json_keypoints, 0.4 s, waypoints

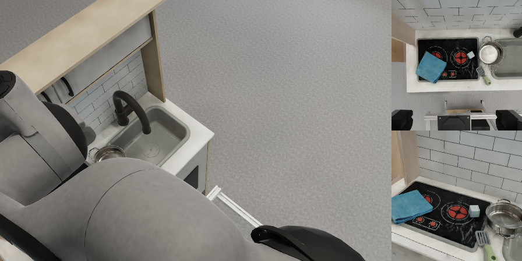R 328 -11 377, -1 0 -100, -3 -100 0, 78. Camera -82 38 1052, 34 -39 -86, -76 -65 0
{"arm": {"points": [329.4, -11.2, 497.2, 329.3, 37.8, 377.3, 326.8, -60.1, 377.3]}}

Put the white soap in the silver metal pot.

{"arm": {"points": [336.5, -18.9, 460.7, 336.2, 10.3, 340.3, 341.5, -50.6, 341.1]}}
